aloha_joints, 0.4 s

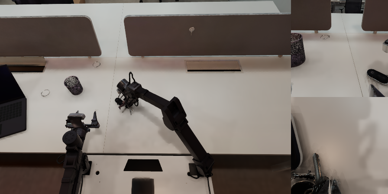R joints 47 138 121 -54 7 7, 379 84 17, 25 14 -96, 62 -78 5, 2. L joints 2 2 0 -1 3 -1, 246 299 140, 99 -3 -11, -3 -100 3, 88. Camera -146 -37 956, 52 3 -86, 2 -100 -2
[0.028, 0.040, 0.003, -0.025, 0.048, -0.014, 1.00, 0.827, 2.411, 2.105, -0.946, 0.122, 0.131, 0.02]

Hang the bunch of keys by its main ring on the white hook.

[0.028, 0.040, 0.003, -0.025, 0.048, -0.014, 1.00, 0.829, 2.199, 2.001, -0.866, 0.287, 0.070, 0.00]
